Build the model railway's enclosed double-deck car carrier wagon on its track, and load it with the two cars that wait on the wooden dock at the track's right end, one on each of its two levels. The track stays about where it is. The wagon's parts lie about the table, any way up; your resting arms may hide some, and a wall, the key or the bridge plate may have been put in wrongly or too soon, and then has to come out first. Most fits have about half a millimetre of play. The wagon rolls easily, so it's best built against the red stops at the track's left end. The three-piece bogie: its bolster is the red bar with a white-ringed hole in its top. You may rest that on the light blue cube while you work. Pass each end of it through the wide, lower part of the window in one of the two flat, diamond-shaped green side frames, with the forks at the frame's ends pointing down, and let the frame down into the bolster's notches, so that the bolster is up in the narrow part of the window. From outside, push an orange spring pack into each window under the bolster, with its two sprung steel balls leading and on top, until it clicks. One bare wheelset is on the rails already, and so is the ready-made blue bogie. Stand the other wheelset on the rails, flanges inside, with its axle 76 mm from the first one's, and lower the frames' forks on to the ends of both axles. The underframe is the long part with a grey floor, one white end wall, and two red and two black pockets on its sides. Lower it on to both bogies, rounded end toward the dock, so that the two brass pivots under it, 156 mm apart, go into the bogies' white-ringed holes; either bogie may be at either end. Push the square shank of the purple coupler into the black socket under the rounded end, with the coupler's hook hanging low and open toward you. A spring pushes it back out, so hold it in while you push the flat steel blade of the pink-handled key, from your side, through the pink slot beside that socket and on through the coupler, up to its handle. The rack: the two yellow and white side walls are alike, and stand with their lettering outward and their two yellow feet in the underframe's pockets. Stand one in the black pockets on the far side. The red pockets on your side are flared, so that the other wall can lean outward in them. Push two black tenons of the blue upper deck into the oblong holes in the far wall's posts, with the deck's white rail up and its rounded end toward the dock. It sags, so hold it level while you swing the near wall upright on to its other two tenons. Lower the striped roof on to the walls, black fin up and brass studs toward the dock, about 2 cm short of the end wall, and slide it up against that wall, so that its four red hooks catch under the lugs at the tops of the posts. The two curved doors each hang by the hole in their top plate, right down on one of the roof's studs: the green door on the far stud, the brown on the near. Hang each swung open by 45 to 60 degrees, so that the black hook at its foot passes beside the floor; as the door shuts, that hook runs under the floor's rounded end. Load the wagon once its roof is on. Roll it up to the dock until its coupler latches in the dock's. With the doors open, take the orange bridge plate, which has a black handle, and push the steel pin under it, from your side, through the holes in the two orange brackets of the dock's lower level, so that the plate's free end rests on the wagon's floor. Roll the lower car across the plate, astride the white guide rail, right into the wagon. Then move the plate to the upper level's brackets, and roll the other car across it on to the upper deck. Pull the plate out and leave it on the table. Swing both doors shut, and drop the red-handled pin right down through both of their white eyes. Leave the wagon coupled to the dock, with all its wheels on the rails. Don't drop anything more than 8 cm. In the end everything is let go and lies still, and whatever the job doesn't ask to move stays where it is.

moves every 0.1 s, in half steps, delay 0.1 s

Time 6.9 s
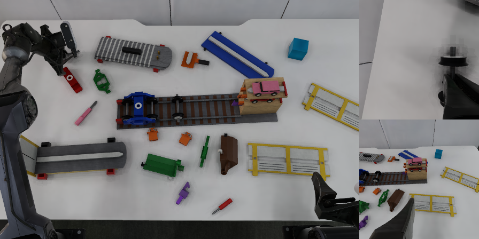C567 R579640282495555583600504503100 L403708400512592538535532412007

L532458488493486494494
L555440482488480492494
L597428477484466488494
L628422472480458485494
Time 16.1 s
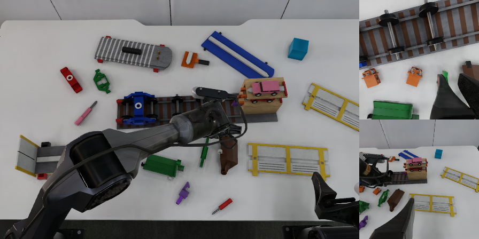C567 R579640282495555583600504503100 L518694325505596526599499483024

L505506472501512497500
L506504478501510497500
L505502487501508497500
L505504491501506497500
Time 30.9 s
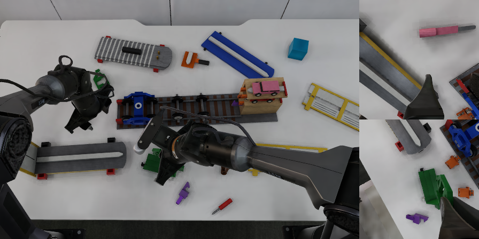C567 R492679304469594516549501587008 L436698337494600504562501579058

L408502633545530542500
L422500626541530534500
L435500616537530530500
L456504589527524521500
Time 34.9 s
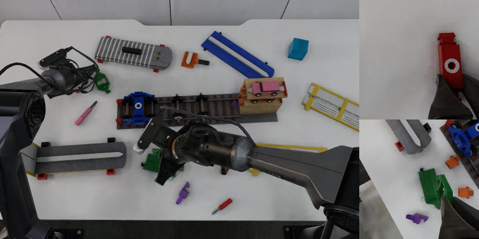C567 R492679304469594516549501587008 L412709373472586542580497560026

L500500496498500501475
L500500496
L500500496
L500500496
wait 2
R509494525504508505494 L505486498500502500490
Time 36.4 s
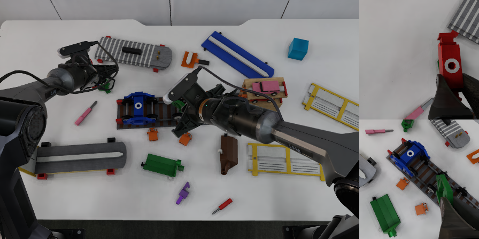C567 R504674333465584542570494571008 L432696370484588545594499535026

R512486646543494533494 L663426454503572503490
R479486632542478541493 L654426447505570502490
R456478622544466544494 L646428444507566501490
R434480599536452547493 L620438449508556499490
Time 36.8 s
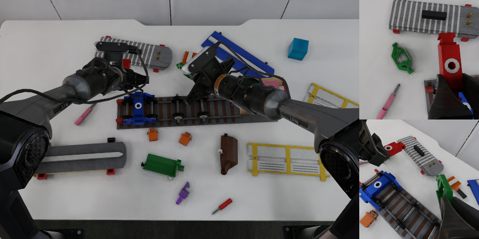C567 R509672362449562560572492569008 L461684361504588548600500491026

R424486580530442548494 L599448456508546499490
R427496552517440543494 L559464474506528499490
R435506531510440537493 L531476491505514498490
R452510506503450527494 L513482501504504498490
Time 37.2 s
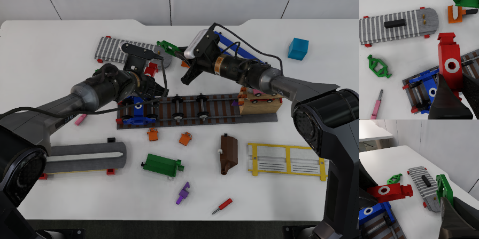C567 R498672377421536550552495585008 L475678354516587547594501467026

R463512490500460520494 L509486505
R473510473499474512494 L509484505
R476504465499484507493 L510484507505502498490
R480502465498490505494 L510484507
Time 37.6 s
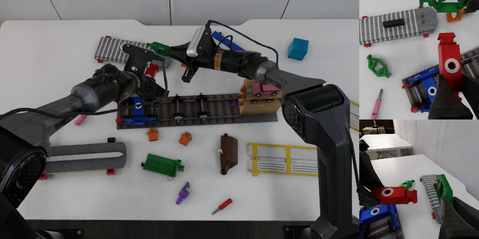C567 R494674378411528535536499593008 L476678353516587547594501467026

R481502462500494504494 L508488508
R485498472500496504493 L505490507
R487492481500496504494 L505492507
R491488489500496504493 L503492507
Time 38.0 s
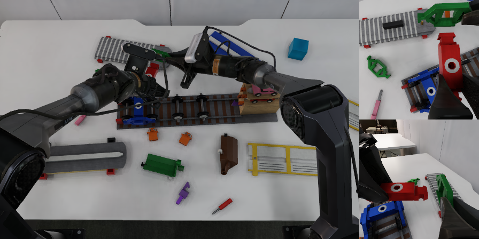C567 R492676374410528533534500594008 L476677354516587547594501466026

R493486490500496504493 L502494505
R493486490502496505493 L502496504
R493488490502496505493
R493490490
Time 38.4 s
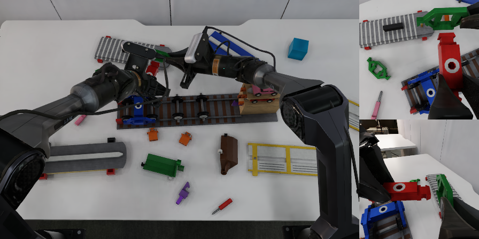C567 R492676374409527532534500594008 L477677354517586548594500466026

R495494493
R497498497
hold
hold
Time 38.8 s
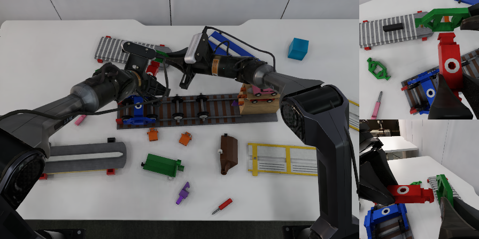C567 R491674373409526531533500595008 L477676354517586548594500466026

hold
R499502494497500499493
R499502487
R500500489
R500500496
hold
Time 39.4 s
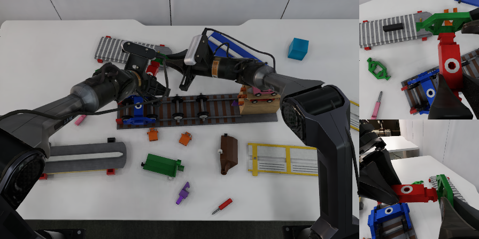C567 R491675372409526531532501595008 L477676354517586548594500466026

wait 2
R499500498
R497500493
R496500491
R495500489
R497500493
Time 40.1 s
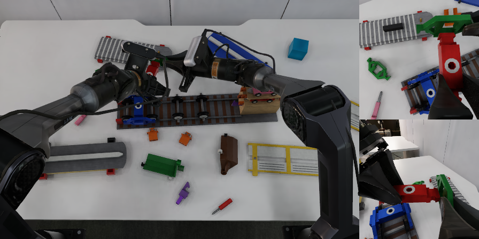C567 R490674370409526531532501595008 L477676354517586548594500466026

hold
hold
hold
hold
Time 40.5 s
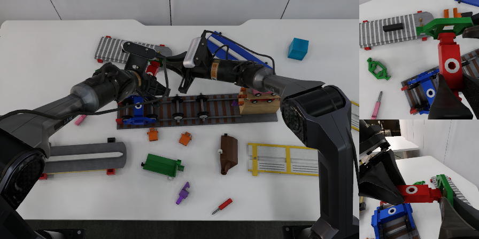C567 R490674370409526531532501595008 L477676354517586548594500466026

hold
R498502496
R496502491
R494502487
R494502485
R496502491
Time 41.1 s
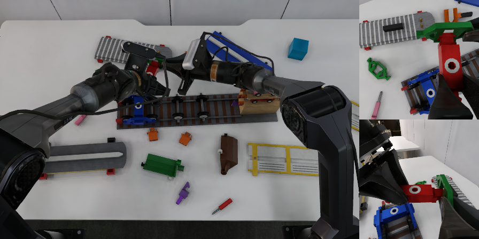C567 R490674368409526531532501595008 L477676354517586548594500466026

hold
hold
hold
R499502498
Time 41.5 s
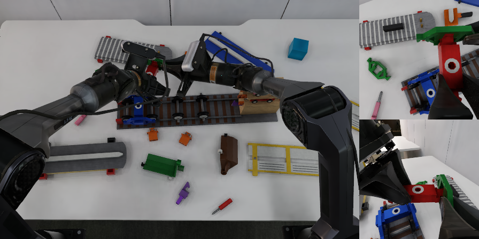C567 R489674367409526531532501595008 L477676354517586548594500466026

R498504496
R498504495
R498504495
R498504495
R498504495
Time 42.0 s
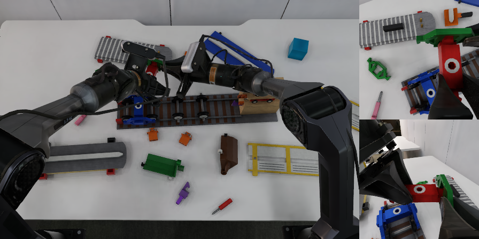C567 R489675366409526531532501595008 L477676354517586548594500466026

R498504495
R500504496
R502506499
R503506501
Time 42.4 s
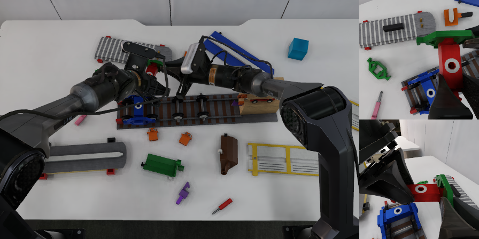C567 R489675366409526531533501595008 L477676354517586548594500466026

R503508503
R502510505
R503516507
R503522507
R502520505
R504522505
R502522505
